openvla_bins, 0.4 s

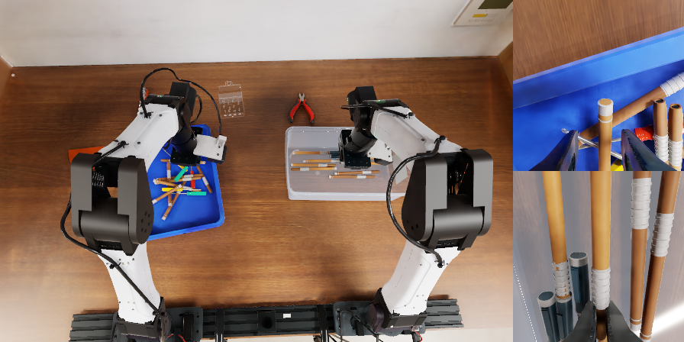R 247 -25 834, -1 37 93, -1 93 -37, 8. L -168 -33 828, 6 36 93, -11 93 -35, 29. Camera 794, 1 -37 -93

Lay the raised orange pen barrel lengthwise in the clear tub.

129 128 128 128 128 128 0 128 128 128 129 127 128 78
